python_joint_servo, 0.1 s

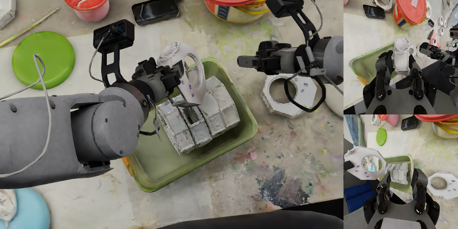R joints -43 -41 49 -93 1 6 57, 498 -156 210, 35 65 -67, 35 -76 -56, 57. L joints -39 -68 49 -115 -91 11 24, 465 8 267, 59 -44 -67, -1 -84 55, 38. Camera 188 24 1027, 25 -2 -97, -8 -100 0
right.servo_j([-0.756, -0.711, 0.858, -1.619, 0.023, 0.113, 1.001])
right.gripper.move(0.057)
left.servo_j([-0.675, -1.187, 0.856, -2.000, -1.588, 0.193, 0.426])
left.gripper.move(0.038)

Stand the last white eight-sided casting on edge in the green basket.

right.servo_j([-0.694, -0.701, 0.819, -1.525, -0.033, -0.053, 1.086])
right.gripper.move(0.058)
left.servo_j([-0.700, -1.228, 0.825, -2.032, -1.703, 0.294, 0.486])
left.gripper.move(0.000)
